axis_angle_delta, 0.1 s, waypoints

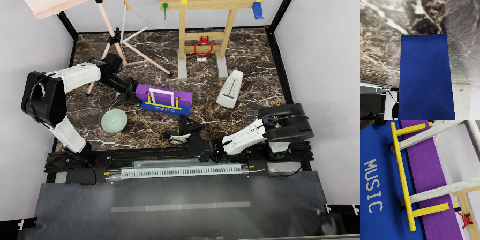R 125 -16 137, 89 43 -13, 28 -32 90, 21. L 260 163 83, -19 -71 -68, 97 -25 -1, 41. Camera -189 -3 878, 38 -1 -92, -4 -100 -1

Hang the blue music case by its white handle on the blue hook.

right position: 2.2 0.6 0.0; rotation: 0.61 0.39 -0.69 13.7; gripper: 2.7
left position: 2.6 2.0 0.7; rotation: -0.07 -0.05 1.00 10.2; gripper: 0.0
